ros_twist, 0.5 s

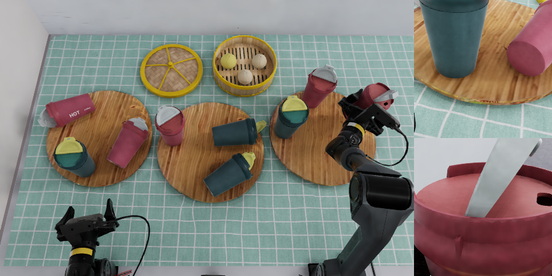R 485 -465 137, 78 -60 -19, -63 -75 -19, 77. L 164 332 104, 90 15 -40, 20 -98 7, 100. Camera 6 1 969, 39 2 -92, 2 -100 -1

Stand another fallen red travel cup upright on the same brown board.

right_twist: {linear: {x: -0.026, y: 0.011, z: -0.033}, angular: {x: -0.19, y: 0.09, z: -0.04}}
right_gripper: {position: 0.066}
left_twist: {linear: {x: 0.000, y: 0.000, z: 0.000}, angular: {x: 0.00, y: 0.00, z: 0.00}}
left_gripper: {position: 0.100}
